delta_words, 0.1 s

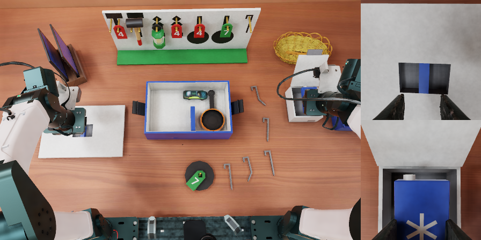R 368 711 296, 4 89 45, 100 -4 0, 41. L -309 726 226, -4 99 14, 100 4 3, 34. Camera 795, -1 95 32, 100 1 0

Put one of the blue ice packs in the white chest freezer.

R away 1 tipaway 0 close 41 L right 0 tipaway 0 close 1
